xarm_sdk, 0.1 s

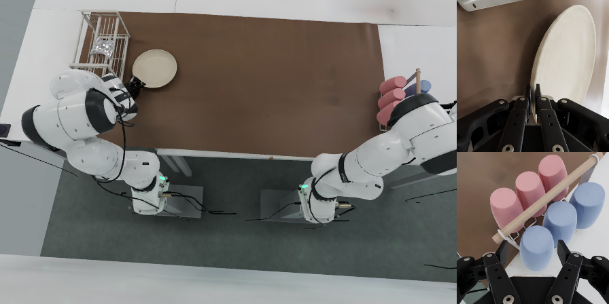R 301 -814 193, 38 45 -81, 65 -75 -11, 71. L 461 474 24, 68 -35 -65, 58 -29 76, 8. Camera -222 12 1168, 30 1 -95, 5 -100 0
right.set_servo_cartesian([300.9, -814.4, 192.6, -172.5, -35.4, 36.8])
right.set_gripper_position(693)
left.set_servo_cartesian([461.0, 474.0, 23.7, 130.6, 0.2, 63.0])
left.set_gripper_position(75)

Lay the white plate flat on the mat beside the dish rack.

right.set_servo_cartesian([303.8, -820.4, 191.6, -174.3, -35.9, 37.8])
right.set_gripper_position(695)
left.set_servo_cartesian([461.0, 474.0, 23.7, 130.6, 0.2, 62.9])
left.set_gripper_position(5)
